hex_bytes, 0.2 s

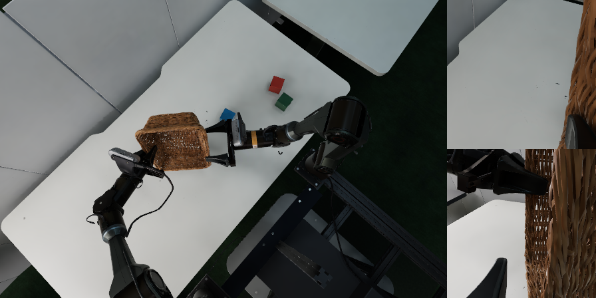R -45 795 191, -99 11 -9, -5 27 96, 98. L -231 789 174, 37 41 84, 93 -11 -36, 12. Camera 1018, 0 98 21, 100 0 0

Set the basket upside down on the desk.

7FF8018927FB7F17FE000800800800800800800FFF
